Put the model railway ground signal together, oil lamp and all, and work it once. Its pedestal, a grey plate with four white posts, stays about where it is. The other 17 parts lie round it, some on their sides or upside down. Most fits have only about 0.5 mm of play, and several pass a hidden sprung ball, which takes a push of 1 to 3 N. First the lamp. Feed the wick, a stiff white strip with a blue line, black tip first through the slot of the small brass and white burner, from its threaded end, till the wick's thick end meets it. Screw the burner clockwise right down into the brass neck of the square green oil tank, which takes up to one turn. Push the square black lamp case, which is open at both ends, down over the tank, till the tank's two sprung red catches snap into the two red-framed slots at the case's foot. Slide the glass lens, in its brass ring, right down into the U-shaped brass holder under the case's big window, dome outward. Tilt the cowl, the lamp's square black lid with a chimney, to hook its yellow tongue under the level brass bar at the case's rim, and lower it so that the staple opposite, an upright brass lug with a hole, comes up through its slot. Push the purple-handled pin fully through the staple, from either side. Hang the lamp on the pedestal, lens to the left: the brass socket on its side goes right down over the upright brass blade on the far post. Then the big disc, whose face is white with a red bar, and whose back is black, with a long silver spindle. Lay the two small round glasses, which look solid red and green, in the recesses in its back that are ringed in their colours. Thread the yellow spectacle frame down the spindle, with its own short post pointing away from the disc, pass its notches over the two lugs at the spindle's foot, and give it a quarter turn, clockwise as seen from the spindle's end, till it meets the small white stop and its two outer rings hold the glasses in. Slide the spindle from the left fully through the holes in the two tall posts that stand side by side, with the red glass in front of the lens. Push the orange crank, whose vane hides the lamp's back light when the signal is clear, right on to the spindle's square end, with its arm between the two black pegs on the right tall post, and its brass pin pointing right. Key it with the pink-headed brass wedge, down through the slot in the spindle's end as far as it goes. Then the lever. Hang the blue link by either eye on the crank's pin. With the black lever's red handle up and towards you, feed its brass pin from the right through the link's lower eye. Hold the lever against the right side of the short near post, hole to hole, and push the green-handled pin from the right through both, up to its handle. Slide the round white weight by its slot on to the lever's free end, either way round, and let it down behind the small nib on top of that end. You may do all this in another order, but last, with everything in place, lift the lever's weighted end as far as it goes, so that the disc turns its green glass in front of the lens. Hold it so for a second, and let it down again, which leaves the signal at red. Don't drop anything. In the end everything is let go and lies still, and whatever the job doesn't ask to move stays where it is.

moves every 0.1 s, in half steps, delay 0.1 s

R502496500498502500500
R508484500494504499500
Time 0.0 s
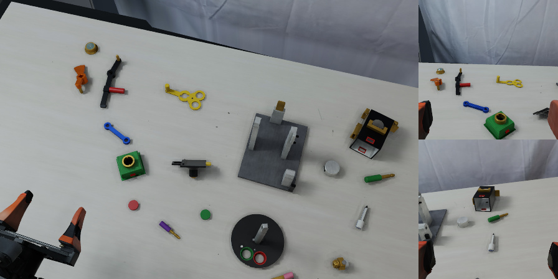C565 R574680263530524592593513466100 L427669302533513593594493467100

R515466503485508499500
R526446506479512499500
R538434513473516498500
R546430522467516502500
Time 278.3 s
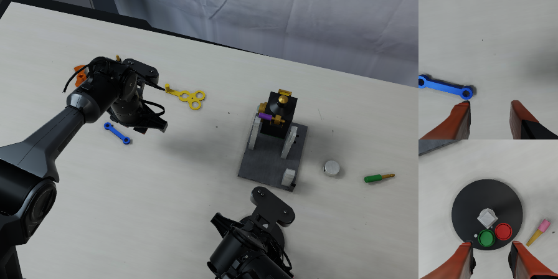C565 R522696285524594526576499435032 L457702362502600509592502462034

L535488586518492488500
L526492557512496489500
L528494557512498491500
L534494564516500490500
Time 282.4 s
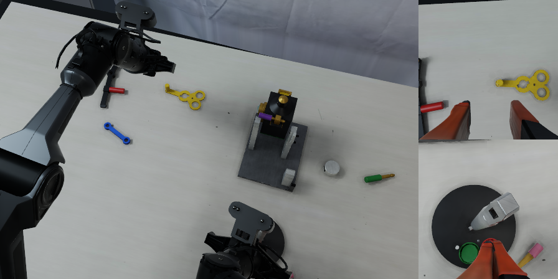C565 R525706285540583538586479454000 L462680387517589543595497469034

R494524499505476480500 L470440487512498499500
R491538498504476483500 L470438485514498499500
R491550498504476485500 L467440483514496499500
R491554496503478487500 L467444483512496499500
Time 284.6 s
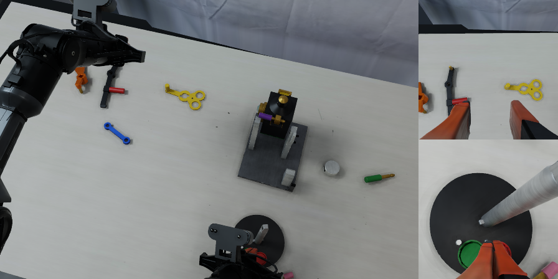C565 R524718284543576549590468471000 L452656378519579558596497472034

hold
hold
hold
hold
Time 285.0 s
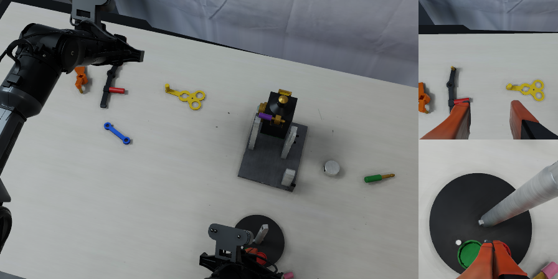C565 R525718284543576549590467471000 L452656378519579558596498473034

R500504500
R500510500
R500514498
R500518498
R496516499
R494514499
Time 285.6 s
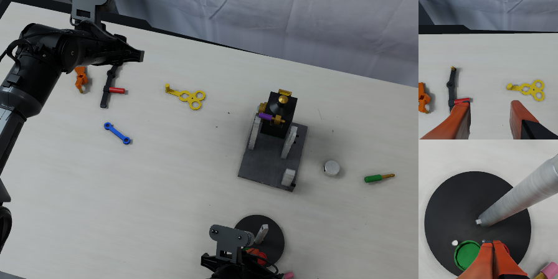C565 R526719284545575549589466470000 L452656378519579558596498473034

R492512500
R492512500
R492514500
R492512500
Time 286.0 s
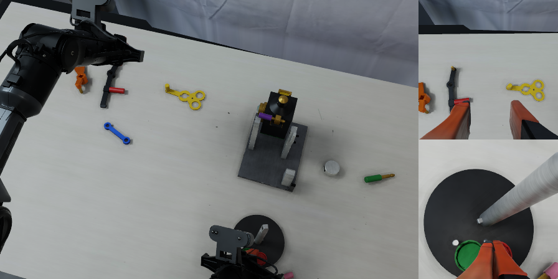C565 R525720284545575549589466470000 L452656378519579558596498473034

R492512500
R492512500
R492512502
R494512501
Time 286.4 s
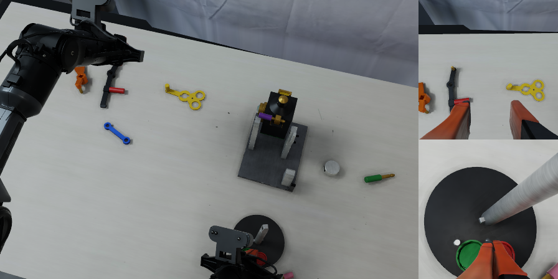C565 R525721284545575549589466470000 L452656378519579558596498473034

R492512500
R492512500497500505500
R492514500
R492516500
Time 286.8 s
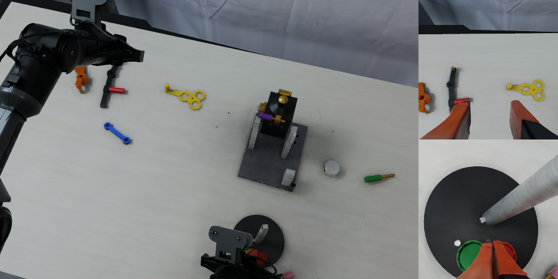C565 R525722284545574549589466470000 L452656378519579558596498473034

R490516500
R500500500500500500500
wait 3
R499502502
R495504503
R493504506
R491504506
R488504509
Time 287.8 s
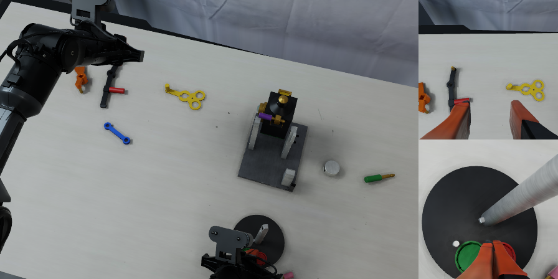C565 R526722284546574549589465470000 L452656378519579558596498473034

R486504512
R488502509
R490500509
R491500506
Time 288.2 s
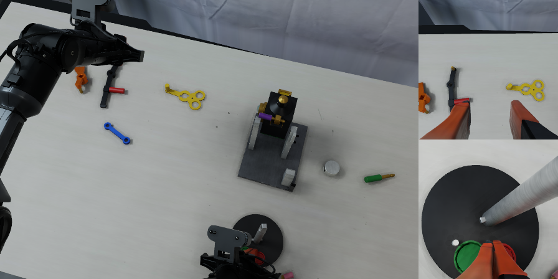C565 R525723285546574549589465470000 L452656378519579558596498473034

R491500506
R491500506
R493500506
R497502503
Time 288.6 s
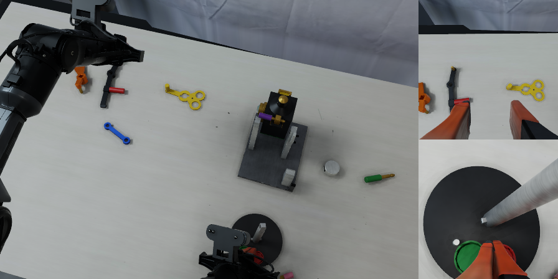C565 R524722286545574550589466470000 L452656378519579558596498473034

hold
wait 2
R500488500 L513524511494502501500
R500476500 L526548523487504505500
R500462500 L535570526481506507500
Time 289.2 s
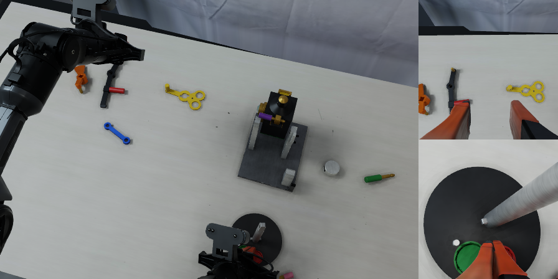C565 R524722286545575549589466471000 L453659382518580557596498472034

R500450502 L536586520477506508500
R504454501 L533576510479506507500
R506444501502506500500 L533576508481506507500
R509434502503510503500 L535578508481506507500
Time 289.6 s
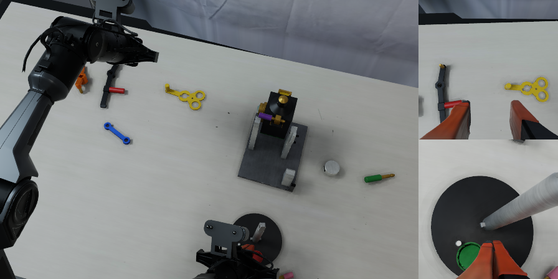C565 R523715286544575549590467470000 L458671386517586548595498470034

R509436502503510503500 L532570507483506504500
R510440500500516508500 L532574503481506507500
R510444498499522513500 L531580501479506507500
R509450496499522513500 L529572499481506507500
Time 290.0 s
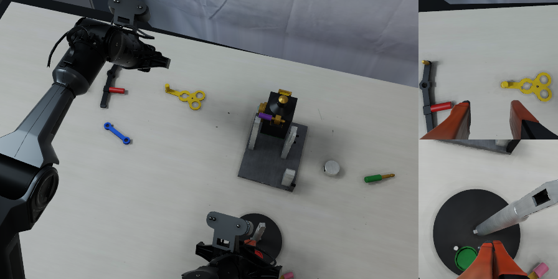C565 R523707287544578546589472464000 L462681389516589542595498468034

R509456496497524515500 L530578497481506507500
R507458494496526517500 L528580497483506506500
R505464495498524517500 L526572496485504506500
R503466495498522517500 L524572496486504503500
